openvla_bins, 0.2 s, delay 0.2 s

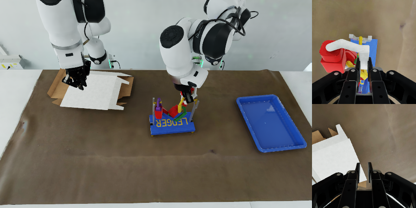R -294 -74 732, -8 59 81, -41 72 -57, 18. L 137 -21 787, 28 48 83, 19 82 -54, 14. Camera 876, 2 -58 -82

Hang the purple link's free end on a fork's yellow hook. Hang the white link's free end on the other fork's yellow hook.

128 128 128 128 128 128 52 128 130 130 127 130 129 0
